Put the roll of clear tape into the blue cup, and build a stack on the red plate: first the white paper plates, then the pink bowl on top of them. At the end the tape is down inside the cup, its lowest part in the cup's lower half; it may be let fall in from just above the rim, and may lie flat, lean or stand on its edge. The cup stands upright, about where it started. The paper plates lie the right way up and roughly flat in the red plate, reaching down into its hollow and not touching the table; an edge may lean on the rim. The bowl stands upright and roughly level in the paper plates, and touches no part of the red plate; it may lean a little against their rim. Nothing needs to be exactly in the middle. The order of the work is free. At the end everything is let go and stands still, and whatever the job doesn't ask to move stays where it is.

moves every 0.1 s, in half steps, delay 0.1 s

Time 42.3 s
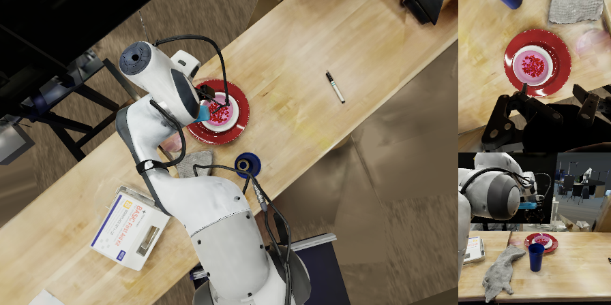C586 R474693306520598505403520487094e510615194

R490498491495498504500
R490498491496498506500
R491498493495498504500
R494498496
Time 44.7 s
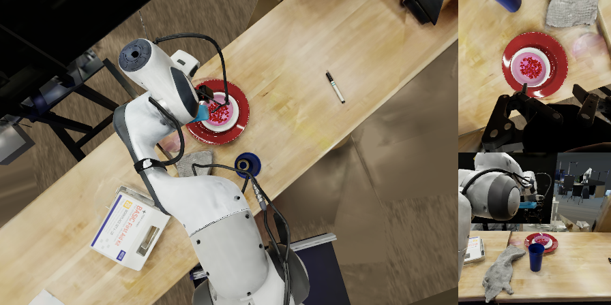C586 R473693305518598502403518486094e509615194

done
